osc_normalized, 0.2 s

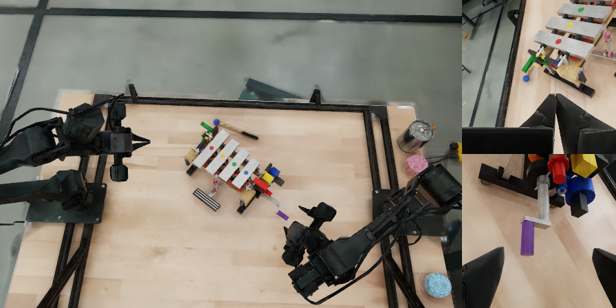R -51 -154 111, 70 36 -61, 70 -51 50, 66. L 101 246 244, 35 -74 -58, -89 -5 -46, 0. Camera -305 29 1070, 42 0 -91, 3 -100 2

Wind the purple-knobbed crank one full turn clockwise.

[0.002, -0.011, 0.005, 0.000, 0.000, 0.000, -0.65, 0.000, 0.000, 0.000, 0.000, 0.000, 0.000, 1.00]
